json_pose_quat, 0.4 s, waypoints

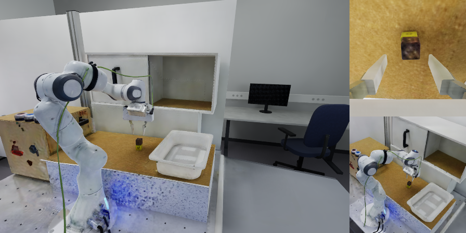R 364 -86 115, -13 0 -99, 12 -99 -2, 67. Camera -616 -633 561, 92 28 -29, 29 -96 0
{"arm": {"position": [0.364, -0.086, 0.115], "rotation": [0.005, -0.996, -0.058, 0.066], "gripper": 0.067}}

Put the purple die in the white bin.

{"arm": {"position": [0.360, -0.091, 0.059], "rotation": [-0.004, -0.996, -0.061, 0.071]}}
